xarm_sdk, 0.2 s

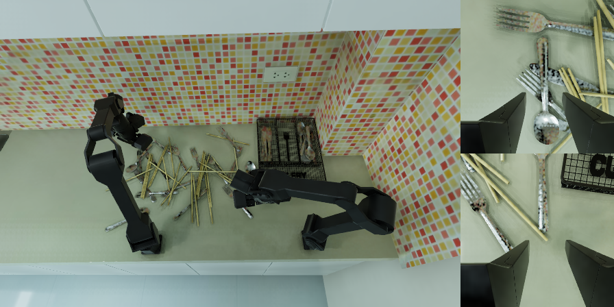R 139 -104 72, 30 1 -95, 11 -99 3, 35. L 386 382 73, 4 -6 -100, -51 -86 3, 36. Camera -192 -15 896, 54 1 -84, -2 -100 -3
right.set_servo_cartesian([138.5, -104.1, 72.3, 178.3, -17.5, 6.7])
right.set_gripper_position(347)
left.set_servo_cartesian([385.5, 382.2, 72.6, 178.1, -3.8, -30.3])
left.set_gripper_position(355)

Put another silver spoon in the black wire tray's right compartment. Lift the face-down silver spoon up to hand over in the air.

right.set_servo_cartesian([139.3, -103.1, 72.3, 178.5, -17.7, 7.0])
right.set_gripper_position(351)
left.set_servo_cartesian([385.5, 382.2, 72.5, 178.0, -3.8, -30.3])
left.set_gripper_position(358)
